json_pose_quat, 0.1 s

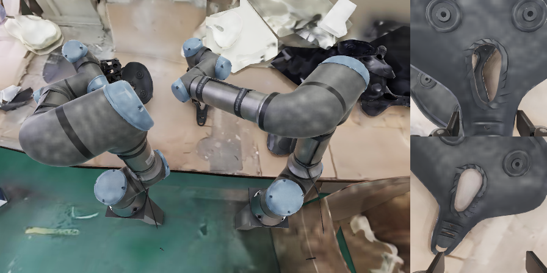R 456 -19 120, -4 -22 -97, 41 -89 18, 87. L 486 432 152, 31 -2 -95, -91 -29 -30, 66. Camera -172 -22 959, 46 1 -89, 6 -100 2
{"right": {"position": [0.456, -0.019, 0.120], "rotation": [0.105, 0.971, 0.209, -0.044], "gripper": 0.087}, "left": {"position": [0.486, 0.432, 0.152], "rotation": [0.087, -0.792, 0.589, -0.134], "gripper": 0.066}}

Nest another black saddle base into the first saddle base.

{"right": {"position": [0.454, -0.032, 0.131], "rotation": [0.121, 0.949, 0.272, -0.104]}, "left": {"position": [0.486, 0.421, 0.163], "rotation": [0.073, -0.842, 0.515, -0.144], "gripper": 0.026}}
